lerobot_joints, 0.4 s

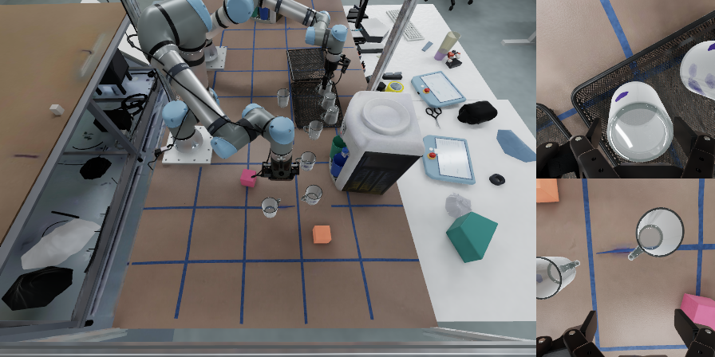R joints 44 -79 107 -120 -89 46, 467 -657 153, 0 0 -100, -100 3 0, 87. L joints -106 -145 -50 -74 91 9, 759 20 64, 0 0 -100, -44 -90 0, 81. Camera 432 -1123 1004, -2 48 -88, 100 0 -2
{"right_j1.pos": 44.2, "right_j2.pos": -79.3, "right_j3.pos": 107.4, "right_j4.pos": -119.8, "right_j5.pos": -89.1, "right_j6.pos": 45.8, "right_grip.pos": 99, "left_j1.pos": -106.1, "left_j2.pos": -144.8, "left_j3.pos": -49.9, "left_j4.pos": -74.5, "left_j5.pos": 90.6, "left_j6.pos": 9.2, "left_grip.pos": 93}

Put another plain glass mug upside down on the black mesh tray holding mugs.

{"right_j1.pos": 33.9, "right_j2.pos": -74.1, "right_j3.pos": 106.0, "right_j4.pos": -123.5, "right_j5.pos": -88.8, "right_j6.pos": 35.6, "right_grip.pos": 100, "left_j1.pos": -106.1, "left_j2.pos": -144.8, "left_j3.pos": -49.8, "left_j4.pos": -74.5, "left_j5.pos": 90.6, "left_j6.pos": 9.2, "left_grip.pos": 93}
